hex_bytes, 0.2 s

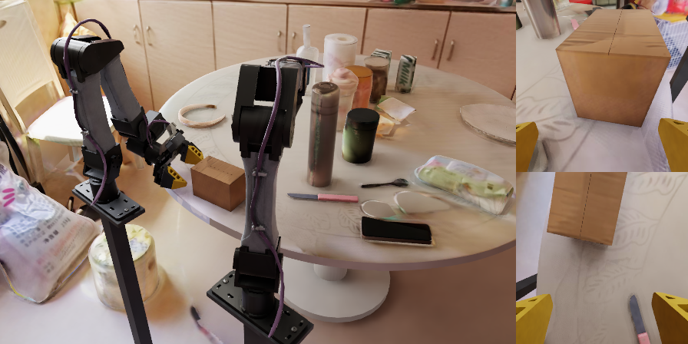R 9 594 899, -32 94 13, 37 -1 93, 77. L -178 690 988, 88 30 -36, -38 1 -92, 92. Camera 730, 0 57 82, 100 0 0

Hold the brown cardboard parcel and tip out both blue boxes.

7CF7F58F880F7FD8072F281F81588976D84A886002
